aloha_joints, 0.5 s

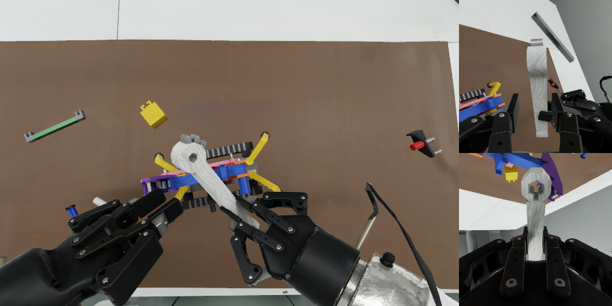R joints 5 -32 30 -135 74 147 127, 424 -7 399, 44 73 -53, -74 62 24, 21. L joints -22 -38 -15 -136 -57 150 6, 434 78 462, 54 -69 -48, -28 -68 67, 39. Camera 462 0 748, 11 0 -99, 0 -100 0
[-0.376, -0.665, -0.258, -2.374, -0.997, 2.616, 0.106, 0.45, 0.080, -0.563, 0.529, -2.353, 1.283, 2.571, 2.208, 0.24]

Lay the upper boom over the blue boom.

[-0.376, -0.665, -0.258, -2.374, -0.997, 2.616, 0.106, 0.45, 0.092, -0.502, 0.545, -2.298, 1.358, 2.611, 2.209, 0.00]
